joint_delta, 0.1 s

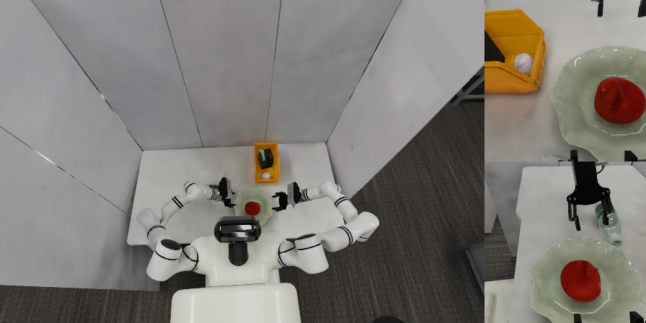R joints 19 68 -123 -80 -63 -59 90, 298 -192 136, 10 66 -74, 99 -9 5, 58. L joints -36 -98 121 88 117 63 -135, 340 30 99, 15 -50 -85, -99 -4 -15, 57. Camera -120 -20 1400, 47 -1 -88, -4 -100 -1

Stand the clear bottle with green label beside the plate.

R500500500500500500500501 L449498511473537519482496
